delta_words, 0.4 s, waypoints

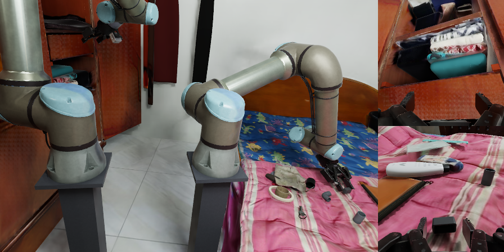R 733 567 762, 23 49 -84, -96 -2 -27, 55. L -477 83 1137, -74 57 34, -42 0 -91, 88. Camera 591, 3 40 92, 100 -8 0

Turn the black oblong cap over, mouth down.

R right 2 up 4 near 6 tipaway 23 tipleft 8 close 1 L close 1
